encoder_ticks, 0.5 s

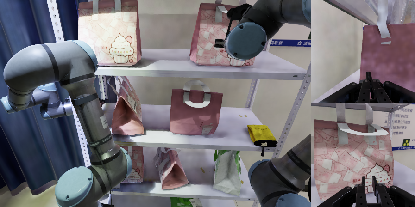R joints 6 -62 -90 -174 18 147, 375 -163 849, 97 -16 -17, -17 -99 0, 18. L joints -33 -111 -103 -146 24 180, 518 431 497, 55 -84 0, -84 -55 0, 0. Camera -349 10 966, 87 14 -47, 16 -99 0
2112,1346,1023,68,2253,3718,18,1674,786,871,391,2317,4091,0

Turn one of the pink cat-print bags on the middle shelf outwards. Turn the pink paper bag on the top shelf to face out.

2131,1288,1047,-21,2229,3838,0,1674,786,871,391,2317,4091,0
